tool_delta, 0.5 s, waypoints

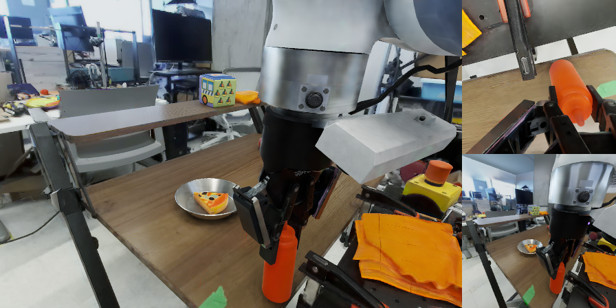R 71 215 248, -1 100 0, -80 -1 -60, 36. Camera 293, 2 38 93, 100 -6 0

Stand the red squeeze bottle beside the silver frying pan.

R437522465501501500465
